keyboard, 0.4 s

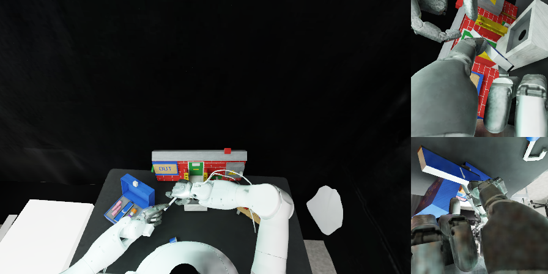R -132 984 484, -35 93 14, 74 36 -57, 22, tips -50 -76 198, -47 -105 196, -26 -72 102, -8 -80 92, 10 -88 83. L -166 1033 470, 94 -2 35, -11 93 35, 28, tips -44 79 193, -45 117 193, -23 77 100, -6 82 91, 13 89 80. Camera 1183, 2 73 68, 100 -3 0

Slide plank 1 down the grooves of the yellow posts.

R> a9 f24 w2 i1 z2 L> x12
